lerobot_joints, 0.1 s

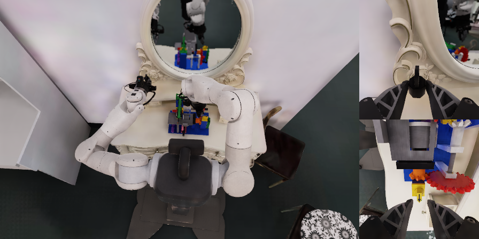R joints 50 -94 -62 -92 82 38 51, 406 -94 199, 0 -26 -97, 100 0 0, 26. L joints 56 -31 -60 -118 -87 35 46, 558 240 278, 91 -7 -40, -7 -100 2, 26. Camera -199 12 1242, 47 2 -88, 6 -100 1
{"right_j1.pos": 50.2, "right_j2.pos": -93.8, "right_j3.pos": -62.2, "right_j4.pos": -91.9, "right_j5.pos": 81.7, "right_j6.pos": 37.6, "right_j7.pos": 51.5, "right_grip.pos": 32, "left_j1.pos": 56.1, "left_j2.pos": -31.1, "left_j3.pos": -60.2, "left_j4.pos": -118.3, "left_j5.pos": -87.1, "left_j6.pos": 35.1, "left_j7.pos": 46.1, "left_grip.pos": 32}

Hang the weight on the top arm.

{"right_j1.pos": 50.2, "right_j2.pos": -93.8, "right_j3.pos": -62.2, "right_j4.pos": -91.9, "right_j5.pos": 81.7, "right_j6.pos": 37.6, "right_j7.pos": 51.5, "right_grip.pos": 32, "left_j1.pos": 55.7, "left_j2.pos": -30.3, "left_j3.pos": -61.0, "left_j4.pos": -119.6, "left_j5.pos": -88.2, "left_j6.pos": 35.8, "left_j7.pos": 45.7, "left_grip.pos": 0}
